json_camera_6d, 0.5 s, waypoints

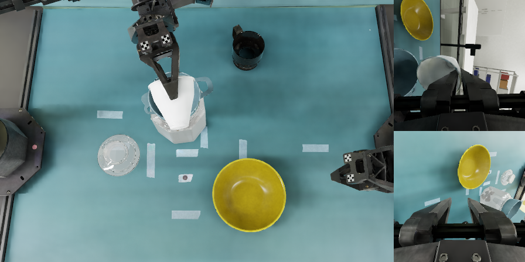R 253 79 598, -50 24 83, -87 -13 -48, 29. L -37 -62 547, 33 94 11, 4 10 -99, 1. Camera 779, -4 -28 -96
{"right": {"position": [0.253, 0.079, 0.598], "rotation": [0.009, 0.961, -0.276, -0.866, -0.130, -0.482], "gripper": 0.029}, "left": {"position": [-0.037, -0.062, 0.547], "rotation": [0.944, -0.331, -0.001, 0.035, 0.103, -0.994], "gripper": 0.001}}

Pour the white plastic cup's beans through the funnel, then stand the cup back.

{"right": {"position": [0.245, 0.078, 0.594], "rotation": [-0.036, 0.954, -0.298, -0.870, -0.177, -0.461], "gripper": 0.030}, "left": {"position": [-0.044, -0.072, 0.549], "rotation": [0.964, -0.226, -0.143, -0.007, 0.513, -0.858], "gripper": 0.001}}
